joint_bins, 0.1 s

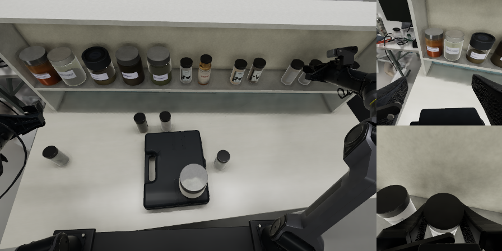R joints -41 125 -105 65 48 -86, 540 -526 216, 86 20 -47, 22 -97 0, 42. L joints 15 52 -40 -4 18 4, 297 374 309, 88 22 -42, 24 -97 0, 99. Camera 14 -21 694, 51 -5 -86, -5 -100 3

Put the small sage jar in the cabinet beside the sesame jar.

128 128 128 128 128 128 151 128 128 128 128 128 128 254
